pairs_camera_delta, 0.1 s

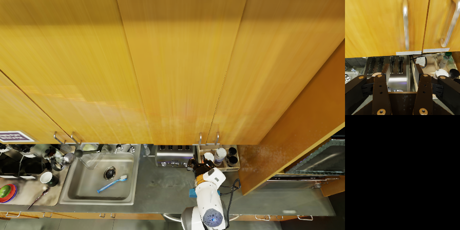R 135 216 917, 0 -40 92, 100 5 2, 45. Camera 1553, -3 -58 -82

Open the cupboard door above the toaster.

position x=+8 y=-50 z=+13 rotation rx=+1.6 ry=+3.1 rz=-2.7 grip=-1
